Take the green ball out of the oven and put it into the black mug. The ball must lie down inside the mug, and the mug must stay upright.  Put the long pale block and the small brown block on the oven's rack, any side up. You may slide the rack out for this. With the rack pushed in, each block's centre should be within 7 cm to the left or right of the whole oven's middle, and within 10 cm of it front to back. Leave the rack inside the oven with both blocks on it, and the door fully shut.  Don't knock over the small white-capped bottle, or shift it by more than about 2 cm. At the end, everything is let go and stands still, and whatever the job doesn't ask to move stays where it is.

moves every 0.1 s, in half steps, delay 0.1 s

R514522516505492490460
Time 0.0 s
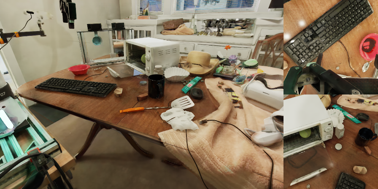C528 R416508438476596514442474578084e358419337

R529542534510484480460
R529548536509482478460
R535560541510478473460
R541564545510474469460
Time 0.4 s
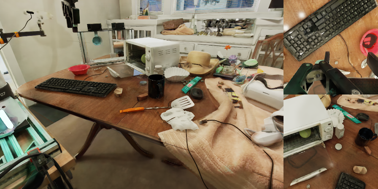C528 R419512442482597517437476574059e359419338

R538554538509476471460
R540556541511476471460
R543558546512474468465
R539552539511476471474
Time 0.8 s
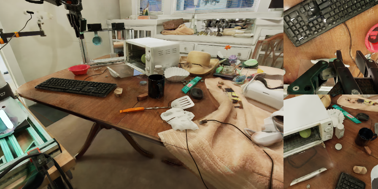C528 R425521449495597522426481564017e362417344

R541554545509478471483
R545554552511478471493
R549552555511478471500
R552554560512480473500
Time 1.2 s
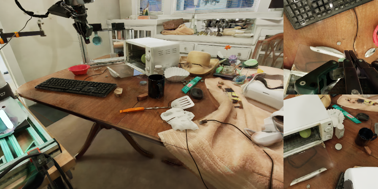C528 R431529456506596528418489556000e367416351

R556552565512482473500
R558550571512484473500
R544538555508488480500
R547530562507490483500
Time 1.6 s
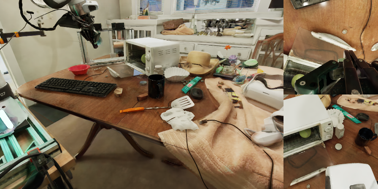C528 R437536463515593534414495552000e374415360

R555522572509492484500
R565520583511494483500
R553518567508494487500
R556518570509496489500
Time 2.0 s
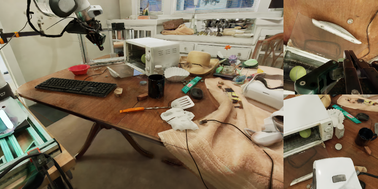C528 R444540472521590539413498550000e381416371

R561516574509500489500
R569512584511502488500
R557510567508502493500
R560512570510504492500
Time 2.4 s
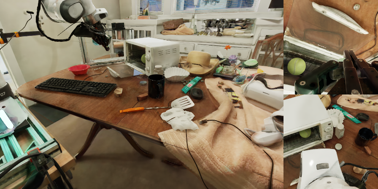C528 R450542480524587542413500550000e387418379

R564512575510506492500
R571510583512508492500
R556508570511506494500
R557510573510504492500
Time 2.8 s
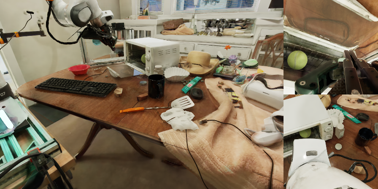C528 R457544489528585545415500552000e392422387

R561510578512506492500
R564510582512506492500
R554508570510506492500
R550508565508504493500
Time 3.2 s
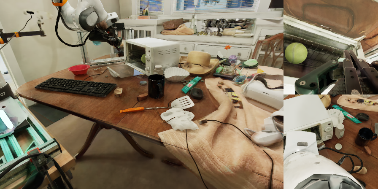C528 R465546499532582548416500555000e397427395

R546506558508504493500
R542502553509504495500
R538500548509504495500
R533498541507504496500
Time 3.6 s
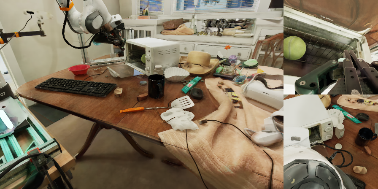C528 R469547504534580549417500556000e399431400

R531498534507504496500
R528496531507504496500
R525496529507502496500
R522496528505502496500
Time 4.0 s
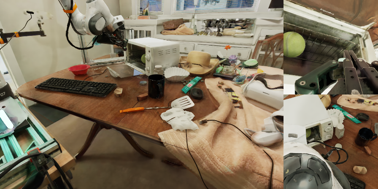C528 R472548508535579551418500557000e401434403

R522496528505502496500
R520496523505502496500
R517494518505502496500
R513494513
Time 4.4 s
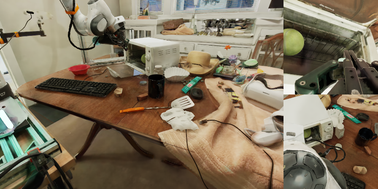C528 R474548511536578551418500557000e402435405

R511494509
R510492509
R510492509
R509492507
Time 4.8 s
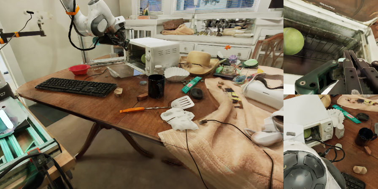C528 R475548511536577552418500557000e402436405

R504496507
R503498503
hold
hold
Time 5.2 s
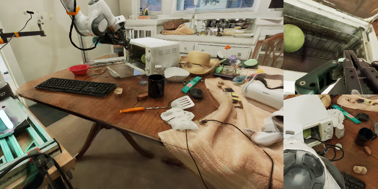C528 R475547512537577552418500558000e402437406

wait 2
R516522509502502499500
R534546518503502497500
R550566527507502496500
R546564524505502496500
R552568529507502496500
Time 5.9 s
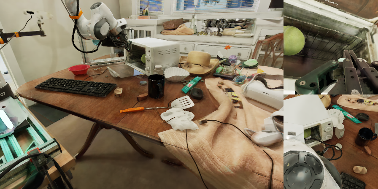C528 R479552513539575553419501559000e405440409

R554568534508500497500
R553560537508500497500
R553554537506498498500
R550548536
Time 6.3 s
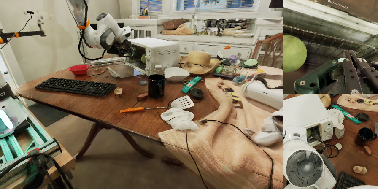C528 R486564517541573554420501560000e411451415

R535530528
R524516521
R507518508
R497528497
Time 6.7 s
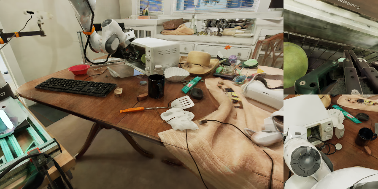C528 R490568520542572555420501560000e414457418

R489542487
R485558480
R476558472496498506500
R467558467491498510500
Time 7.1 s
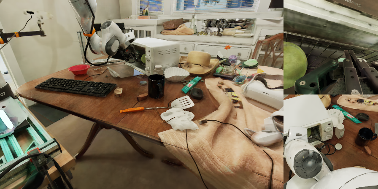C528 R491568520544569557420501560000e415458418

R453558455486498513500
R437558446481498517500
R417558431476498521500
R400558418471498525500
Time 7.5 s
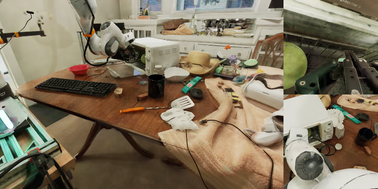C528 R489568519543570557420501560000e414457418

R388560408465498527500
R382560403464498529500
R400560414467500526500
R416558423472500522500
